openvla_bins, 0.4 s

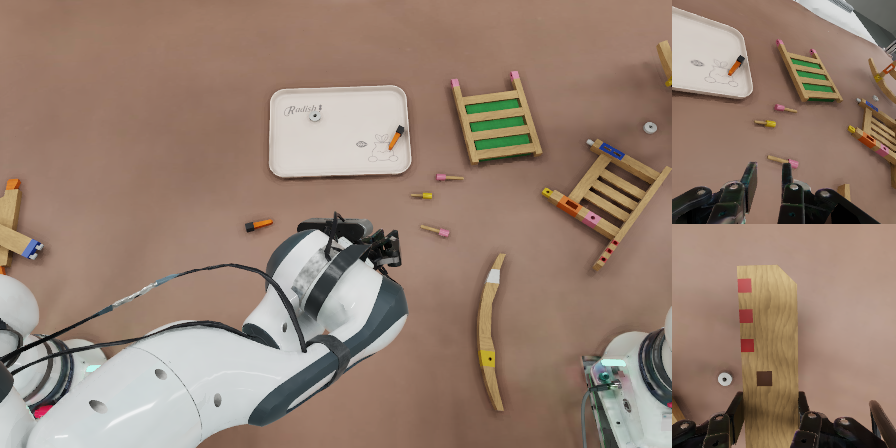R 767 -358 1009, 3 39 92, 93 -35 12, 43. L 91 25 938, 53 -37 76, 82 2 -57, 21. Camera 1034, -2 -35 -94

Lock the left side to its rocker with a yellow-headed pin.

128 128 129 128 128 128 10 128 128 128 128 128 128 64
